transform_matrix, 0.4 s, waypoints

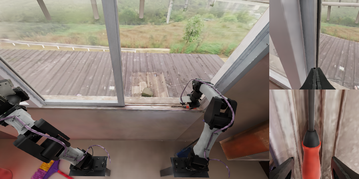R 384 -399 31, 0 -7 -100, 100 0 0, 46. L 310 691 288, 88 44 -19, 45 -89 1, 0. Camera -88 51 791, 63 -1 -77, 1 -100 3
right matrix: -0.004 1.000 -0.001 0.384 0.998 0.004 -0.067 -0.399 -0.067 -0.001 -0.998 0.031; gripper: 0.046
left matrix: 0.164 0.448 0.879 0.310 0.090 -0.894 0.439 0.691 0.982 0.007 -0.187 0.288; gripper: 0.000

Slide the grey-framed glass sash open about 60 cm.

right matrix: -0.003 1.000 -0.004 0.381 0.998 0.003 -0.065 -0.397 -0.065 -0.004 -0.998 0.059
left matrix: 0.166 0.446 0.880 0.310 0.092 -0.895 0.436 0.690 0.982 0.008 -0.189 0.288
